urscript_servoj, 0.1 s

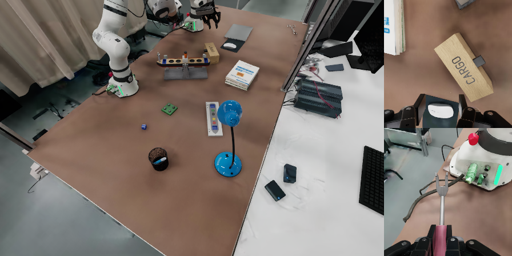R joints 77 32 21 -110 35 177 -54, -66 236 151, -24 59 -77, 93 36 -2, 18. L joints -28 3 -30 -119 22 119 17, 353 105 256, 24 18 -95, -97 -5 -25, 50. Camera 856 -1152 849, -28 52 -81, 88 47 -1
servoj([1.3352, 0.5597, 0.3667, -1.9162, 0.6134, 3.0939, -0.9358]) # right
rq_move(203) # right
servoj([-0.4918, 0.0504, -0.5196, -2.0805, 0.3768, 2.0713, 0.3003]) # left
rq_move(111) # left

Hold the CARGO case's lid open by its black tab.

servoj([1.4617, 0.6419, 0.2650, -1.7808, 0.5358, 3.0522, -0.8449]) # right
rq_move(255) # right
servoj([-0.5825, 0.2409, -0.5677, -1.9441, 0.5960, 1.9605, 0.4891]) # left
rq_move(112) # left
